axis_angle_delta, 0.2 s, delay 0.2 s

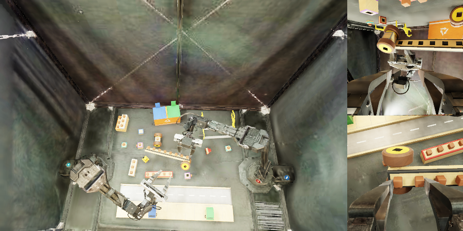R 71 -46 134, -72 15 -67, 22 98 -1, 45. L -44 55 164, 83 -53 -18, 53 84 -3, 49. Camera -224 7 1240, 44 1 -90, 3 -100 0

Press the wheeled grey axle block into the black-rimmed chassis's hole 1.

right position: 0.6 -1.9 -0.4; rotation: -0.24 -0.89 0.39 18.9; gripper: 0.0
left position: 3.1 1.5 -1.0; rotation: 0.29 0.89 0.37 18.2; gripper: 4.1
